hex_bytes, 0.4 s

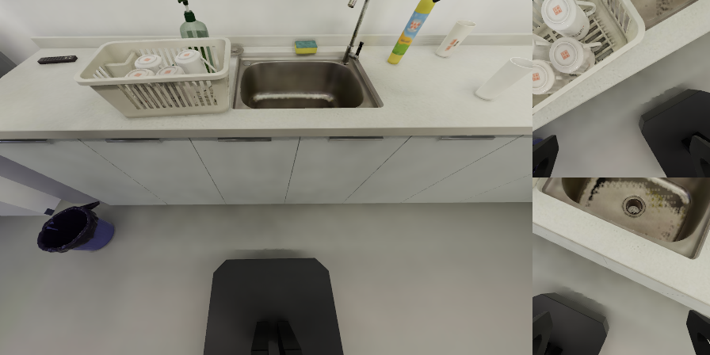R 276 66 346, -24 84 49, 89 0 45, 99. L -243 27 388, 18 93 33, 87 0 -49, 100. Base. Camera 413, 0 86 51, 100 0 0

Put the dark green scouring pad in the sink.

8008008008008008000218008008008008008000178E8851805
